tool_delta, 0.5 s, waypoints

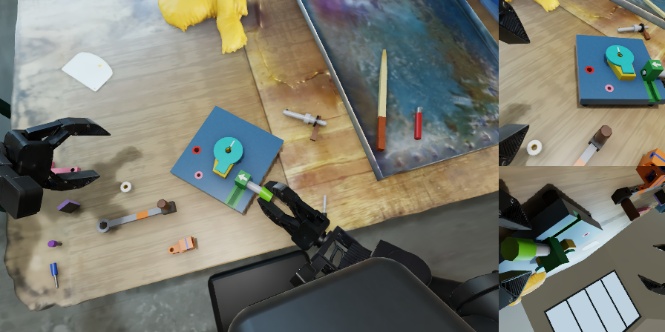R 40 648 148, -72 10 68, 27 -87 41, 51. L -305 537 208, 50 79 37, -39 58 -72, 93. Camera 709, 0 95 32, 100 0 0

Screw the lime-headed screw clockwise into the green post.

R499499506500500501501 L500500500500500500499
